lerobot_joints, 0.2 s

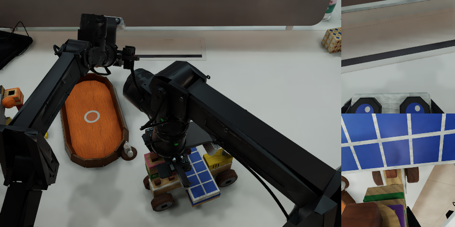R joints 47 127 129 -88 -6 113, 295 26 137, -4 13 -99, -93 -38 -2, 31. L joints -11 154 153 -37 0 1, 678 165 94, 74 -15 -66, -20 -98 0, 70. Camera -1 3 698, 61 1 -79, 0 -100 -2
{"right_j1.pos": 46.9, "right_j2.pos": 126.7, "right_j3.pos": 129.4, "right_j4.pos": -87.7, "right_j5.pos": -6.1, "right_j6.pos": 113.0, "right_grip.pos": 36, "left_j1.pos": -11.1, "left_j2.pos": 154.3, "left_j3.pos": 152.6, "left_j4.pos": -37.1, "left_j5.pos": 0.0, "left_j6.pos": 0.6, "left_grip.pos": 80}

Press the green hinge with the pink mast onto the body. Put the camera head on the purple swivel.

{"right_j1.pos": 46.8, "right_j2.pos": 128.8, "right_j3.pos": 130.1, "right_j4.pos": -88.6, "right_j5.pos": -6.1, "right_j6.pos": 113.5, "right_grip.pos": 21, "left_j1.pos": -11.1, "left_j2.pos": 154.3, "left_j3.pos": 152.6, "left_j4.pos": -37.1, "left_j5.pos": 0.0, "left_j6.pos": 0.6, "left_grip.pos": 65}
